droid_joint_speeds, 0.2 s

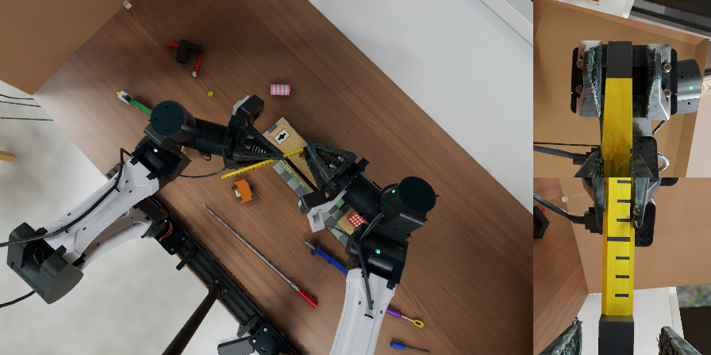R joints 23 105 89 -6 -67 -99, 370 78 334, -3 99 -14, 20 15 97, 37. L joints 4 64 40 28 65 -107, 316 123 337, 50 -86 2, 21 14 97, 14. Camera 236 56 911, 7 8 -99, 72 -69 -1

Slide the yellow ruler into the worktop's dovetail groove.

[0.00, 0.00, -0.02, 0.03, 0.01, 0.02, 0.61, 0.00, 0.00, 0.00, 0.01, 0.00, 0.00, 1.00]
